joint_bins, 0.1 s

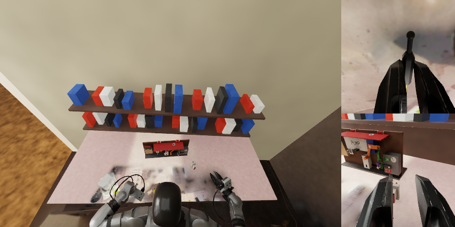R joints 47 -68 -32 -16 79 -18 42, 236 -267 183, 85 53 -4, 53 -85 -1, 24. L joints 33 83 22 -47 22 16 -78, 139 252 13, 4 8 -100, -93 36 -1, 11. Camera -69 12 1021, 70 1 -72, 4 -100 3

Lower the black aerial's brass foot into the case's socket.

128 128 128 128 128 128 128 78 128 126 133 126 126 127 123 0
